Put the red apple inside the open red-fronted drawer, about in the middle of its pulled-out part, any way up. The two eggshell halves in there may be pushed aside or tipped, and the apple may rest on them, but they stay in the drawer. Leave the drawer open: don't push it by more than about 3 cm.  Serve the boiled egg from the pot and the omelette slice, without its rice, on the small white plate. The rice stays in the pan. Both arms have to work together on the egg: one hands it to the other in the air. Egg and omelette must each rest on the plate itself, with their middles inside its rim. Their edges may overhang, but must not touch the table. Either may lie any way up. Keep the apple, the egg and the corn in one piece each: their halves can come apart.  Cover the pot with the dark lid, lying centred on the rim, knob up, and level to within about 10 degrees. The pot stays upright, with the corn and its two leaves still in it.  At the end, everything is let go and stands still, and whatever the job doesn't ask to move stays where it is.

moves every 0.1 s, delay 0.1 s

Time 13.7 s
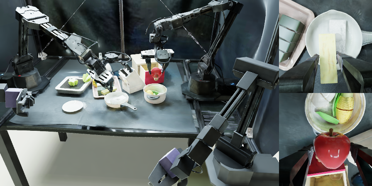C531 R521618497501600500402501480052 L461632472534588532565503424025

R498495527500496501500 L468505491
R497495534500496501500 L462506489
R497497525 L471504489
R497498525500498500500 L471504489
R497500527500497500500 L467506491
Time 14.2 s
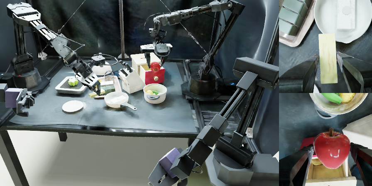C531 R520616508500600500404500474052 L448633468534588532565503424025

R497500534500497500500 L462507489
R498500525 L471506490
R498501523500498500500 L473506491
R497501522500497500500 L474507494
R497500523 L474507494
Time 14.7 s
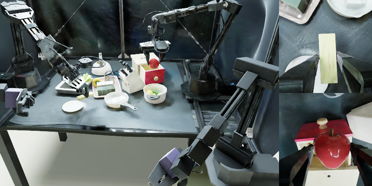C531 R519617520500600501405500469052 L435634465535588532565502424025

R497500520500498500500 L476506494
R498500515 L481506495
R498500513 L484506497
R499500508 L489505498
R499500506500499500500 L490505499
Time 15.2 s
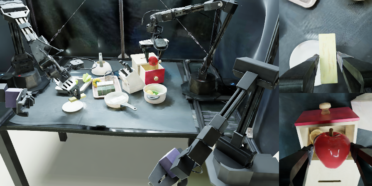C531 R518617527500600501405501468052 L428635462535588532565502424025

R498500506 L492505499
R499500506 L492505499
R500500507500499500500 L491505499
R499499506 L491505498
R499499506 L491505499
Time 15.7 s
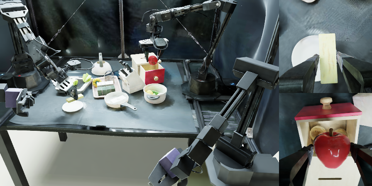C531 R518617529500600501406501467052 L425635461535588532565502424025

R499500505 L492505499
R500500503 L494505500
L496505501
L497505501
L497505500
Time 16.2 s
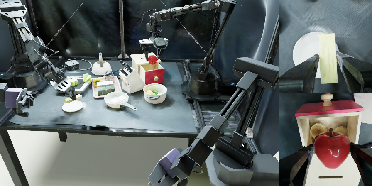C531 R518617530500600501406501467052 L424635461535588532565502424025

L497505501
L498504501
L499503501
L499503501
L500503500
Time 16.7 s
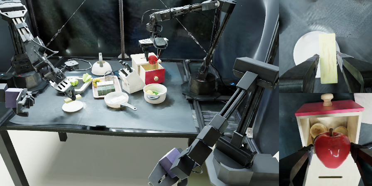C531 R518617530500600501406501467052 L423636461535588533565502424025

hold
hold
hold
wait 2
R500504500500498500500 L500503500
R499508502 L501506500
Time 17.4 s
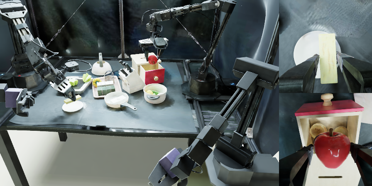C531 R518617530500600501406500466052 L423637461535588533565503424025

R501518502499498500500 L501512500
R503528502499498499500 L500517500
R505533501 L500518501
R505533499 L499516501
R505526497 L499511501
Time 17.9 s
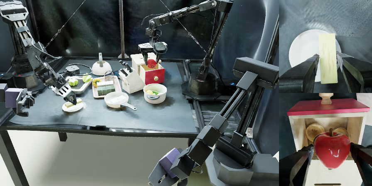C531 R516625532498600501407498464052 L424642461535588533565502424025

R505522498 L499508501
R505520498 L500506501
R505519498 L499506501
R506516498 L500505501
R506514497 L500504502
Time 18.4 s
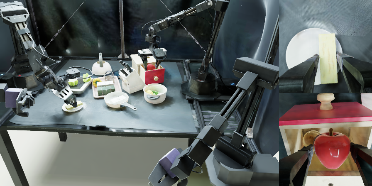C531 R516632532498600501407498464052 L424645461535588533565503424025

R506512498 L499504501
R506510497 L499503502
R507510497 L499502502
R506510497 L500502502
R506511497 L500503501
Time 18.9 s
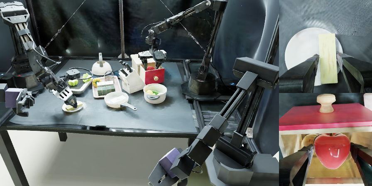C531 R516635532498600501407498464052 L424646461535588533565503424025

R506510498 L500503501
R507508498 L499502501
R506506497 L499502501
R506505497
R507505498
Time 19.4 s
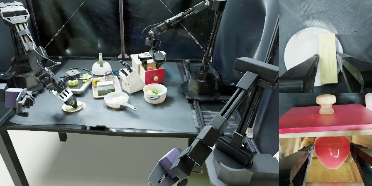C531 R516636532498600501407498464052 L424646461535588533565503424025

R506505497
R504503498
R503502499
R502501499
hold
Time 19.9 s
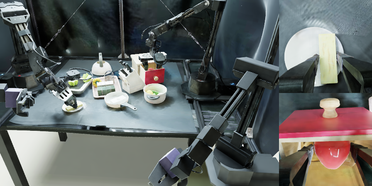C531 R517637531500600500407500463052 L424646461535588533565503424025

hold
hold
hold
R500500500500500500514 L500499500500500500536
R500500500500500500508 L500499500500500500536
R500500500500500500506 L500500501500500500524
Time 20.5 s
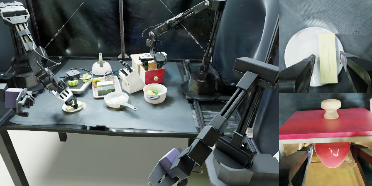C531 R517637531500600500407500463058 L424646461535588533565503424054

L500499500500500500505
hold
hold
hold
R500492501 L500493500
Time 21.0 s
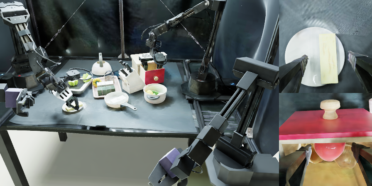C531 R517637531500600500407500463058 L424647461535588533565503424059

R500485501 L500485500
R500472501 L504471498
R497462502 L509460496497500498500
R495454495499498501500 L519457494489498495500
R496452488497496500500 L527459495482496493500
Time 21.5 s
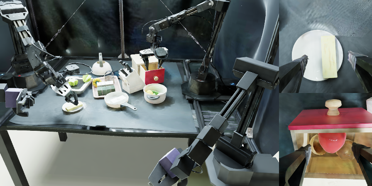C531 R519627530503600499407502463059 L424637461535588531565501424059

R497467475494491497500 L535462495479495492500
R497484463491487495500 L536466495479496492500
R496494466492489496500 L529473494484497493500
R496497465491489496500 L529473494484497493500
R497499463490488495500 L531470492483497492500
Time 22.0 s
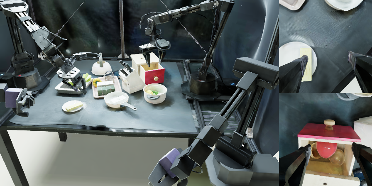C531 R521620518512599489413505451059 L436626460542590511569477431059

R497498467492489496500 L529472493484498493500
R497501465491488496500 L531471495484497492500
R498503461489487494500 L533469494482497492500
R498503467491489495500 L529471495484497493500
R498506466491489495500 L530470495484497492500
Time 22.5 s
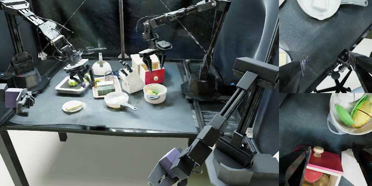C531 R522621504525594479423506436059 L447617458549587493570456443059

R497509466490488495500 L531467494483497492500
R498509469491489495500 L529469494485498492500
R497510474492491496500 L527471497486498492500
R497510478493493497500 L523474496487498493500
R498510480493493497500 L522475496489498493500
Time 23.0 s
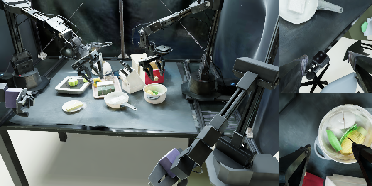C531 R523626493536589472434504425059 L457610456555581478568442456059

R497509482494494498500 L519477497491498494500
R497507485495495499500 L517480497492499495500
R497506487496496499500 L515483497494499495500
R497503490498497500500 L512487499496499496500
R497503491498497500500 L510488498496500496500
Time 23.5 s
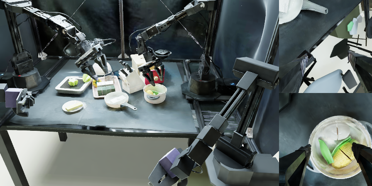C531 R523630488542586470439502421059 L461605456559576473566435463059

R497503492498498500500 L511488498496500497500
R497503491497498500500 L512487499496499496500
R496503491497497501500 L512487499496499496500
R497503491497497500500 L512488499496499496500
R497502492 L511489499497500497500
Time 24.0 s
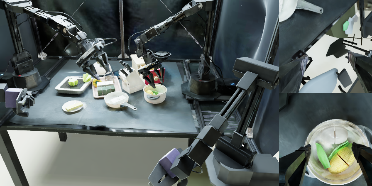C531 R524631486544584469441501419059 L463603455560574470566433466059

R496500494 L509490500498500497500
R497499495 L508491500498500497500
R496499496 L507492500499500497500
R496499496 L507492500
R496499496 L506492500
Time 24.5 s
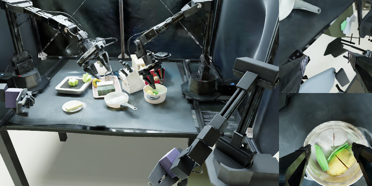C531 R524632485545584468441501419059 L464602455561573469565432467059

R496499497 L505494500
R497499498 L503495500
L502497501
hold
hold
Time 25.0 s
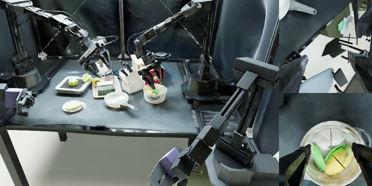C531 R523631485544584468442500419059 L465601455562572469564430468059

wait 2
R502506499
R503512497
R506519496
R509522496500499499500
R510520496
R508515497
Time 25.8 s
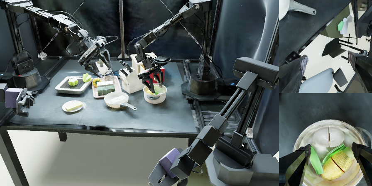C531 R523638483543585468443499418059 L465601455562572469564430468059

R508513498
R508512499
R507509500
R507508499
R507508499
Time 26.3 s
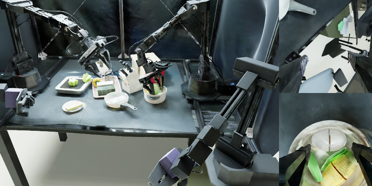C531 R524642482543585468443498418059 L465601455562572469564430468059

R507509499
R507508500
R507507500
R507506500
R506505500
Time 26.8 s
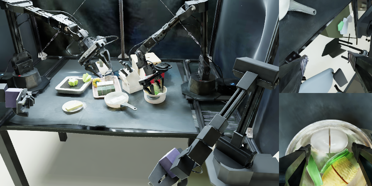C531 R524644482543585468443498418059 L465601455562572469564430468059

R506503500
R506502500
R506502500
R506502500
R505501500
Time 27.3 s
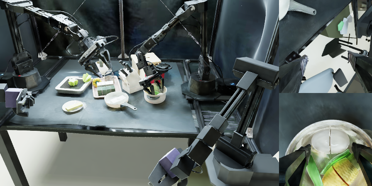C531 R525645482543584468443499418059 L465601455562572469564430468059

R503501500
R502501500
R502501500
hold
hold
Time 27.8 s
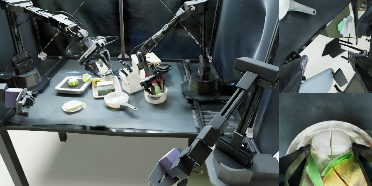C531 R525645482544584468443499418059 L465601455562572469564430468059

hold
R500500500500500500495
R500500500500500500495
R499499500500500500494
R500500500500500500495
R500499500500500500495
R500500500500500500507
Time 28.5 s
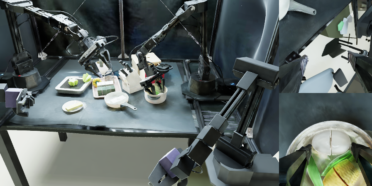C531 R525645482544584468443499418057 L465601455562572469564430468059

hold
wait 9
R499497501
R498494502
R495483504
R491474506
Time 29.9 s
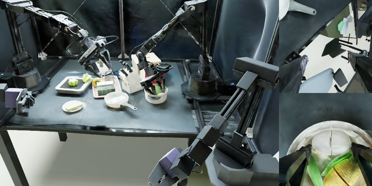C531 R526644482546583468443500418057 L465601455562572469564430468059

R485461506502500503500
R482454505503501504500
R475460498507501511500
R471471491510500517500
R468479484512499521500
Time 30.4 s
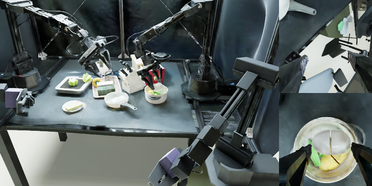C531 R519629482539588474443501418057 L465601455562572469564430468059

R466482482513498522500
R464482482513499522500
R463481482513499523500
R463481482513499523500
R463480481513499523500
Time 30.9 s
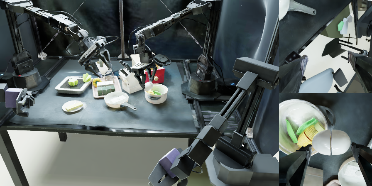C531 R507624473512599494444501417057 L465601455562572469564430468059

R462479481513498523500
R462479481512498523500
R462480481512498522500
R462480480513498522500
R462480480513499522500
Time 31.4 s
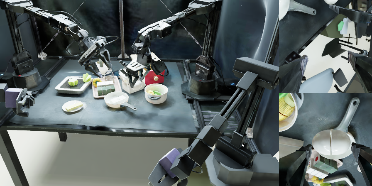C531 R494618465482597513445501416057 L465601455562572469564430468059

R463479479512498522500
R463479480512498522500
R465480481511498521500
R473483485508498516500
R477484488506498513500
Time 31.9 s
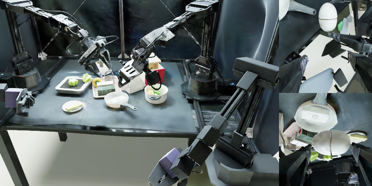C531 R483613457457585529447502415057 L465601455562572469564430468059

R479484490505499512500
R480485490505499512500
R483486491504499510500
R485486492503499509500
R487487494502500507500
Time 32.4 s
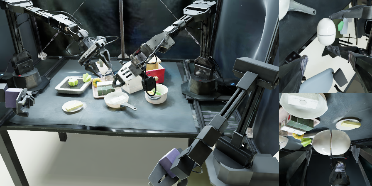C531 R478611454447577535447503415057 L465601455562572469564430468059

R489488496501500506500
R490488495500499506500
R490489495501499506500
R490488494501499506500
R489488494501499507500
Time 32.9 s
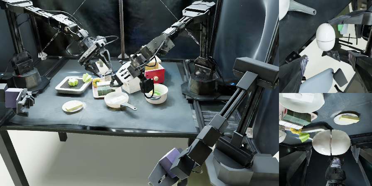C531 R476610452444574538447503415057 L465601455562572469564430468059

R490488495500499506500
R493489496499500504500
R494490496498500503500
R494490497498500503500
R495490497499499503500
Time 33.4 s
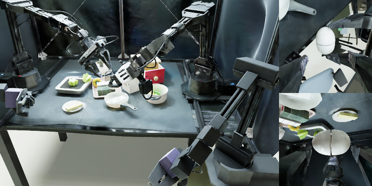C531 R475609452443572538447503415057 L465601455562572469564430468059

R495490497499499503500
R496492499499500503500
R497494499
R498496499
R499496500
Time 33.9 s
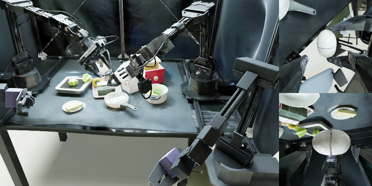C531 R474608451441571538447501415057 L465601455562572469564430468059

R500498500
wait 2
L503504498
L507507495
L511511493499499500500
L513513492
L512511492
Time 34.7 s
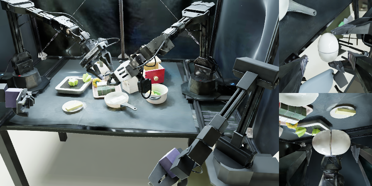C531 R473607451440571538447501415057 L468604454562572469564430468059

L510509493
L508506494
L507505494
L506507495
L506504495
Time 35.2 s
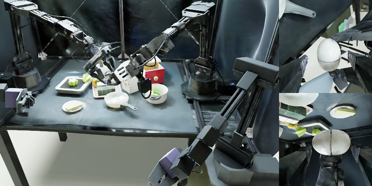C531 R473607451440571538447501415057 L471608453562572469564430468059

L505504496
L505504495
L504502496
L503500497
L501500498
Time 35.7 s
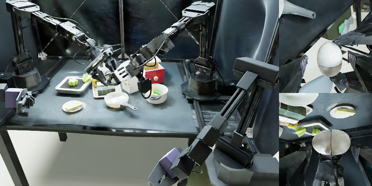C531 R473607451440571538447501415057 L472609452562572469564430468059

L501500498
L501499498
L501499498
L500499498
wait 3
L500500499500500500495
L500500500500500501495
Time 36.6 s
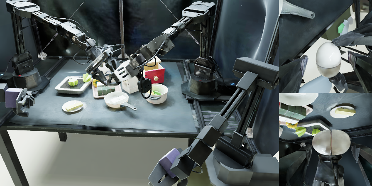C531 R473607451440571538447501415057 L473609452563571469564430469058

L500500500500500500494
L499501499500500500494
L500501499500501500494
L499501500500500501494
L499501500500500501494
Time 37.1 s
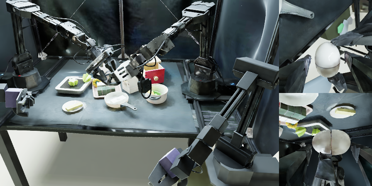C531 R473607451440571538447501415057 L473609451562572469564430469047

L500501501501500500494
L501499500500500500494
L500499500500500500494
L500499500500500500494
L500500500500500500494
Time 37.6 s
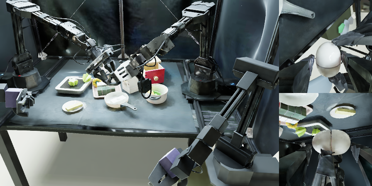C531 R473607451440571538447501415057 L473609452562572469565430469038

L500500500500500500494
L500500500500500500495
L501500500500500500507
hold
hold
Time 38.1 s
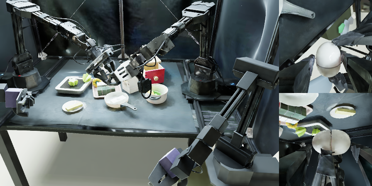C531 R474607451440571538447501415057 L473609451562572469565431469037

hold
hold
hold
hold
R499500500500500500514
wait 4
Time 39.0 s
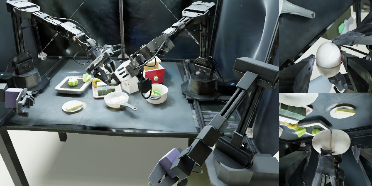C531 R474607451441571538447501415059 L473609451562572469565431469037

hold
R504495498 L498502501
R509489495 L497502502
R516483498498503500500 L494506503
R520478500496506501500 L490509505
R519481510493512501500 L488509506
R517486518490516502500 L487506506
R515491525489519502500 L485506507501502500500
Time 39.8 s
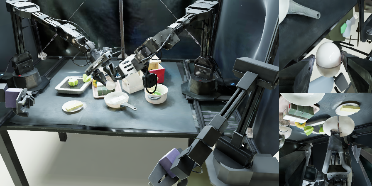C531 R481600453444573539438494422059 L470613453562572469565431469037

R514495532489520501500 L483506507502503502500
R514498534489521501500 L480506507503504503500
R514498534489521501500 L478507508503504505500
R514499533489520500500 L477507508504504505500
R514499533489520500500 L477507509504504505500
